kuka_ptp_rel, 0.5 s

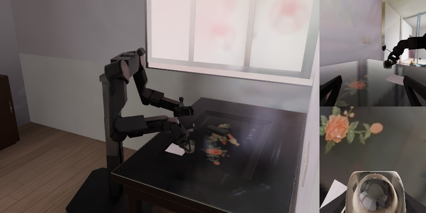R joints -20 46 43 -102 -52 -30 53, 548 -275 61, 52 10 -85, 14 -99 -4, 59. L joints 8 -25 -19 78 12 -53 39, 496 109 132, 39 -86 34, -91 -41 0, 99. Torso joints 57. Base. Camera 633 -1734 840, -16 93 -34, 98 17 0

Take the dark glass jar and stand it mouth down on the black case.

R: PTP_REL {A1 -1.75, A2 -4.32, A3 -10.35, A4 -3.26, A5 -22.65, A6 5.08, A7 3.52}
R: GRIP(46.5)
L: GRIP(100.0)
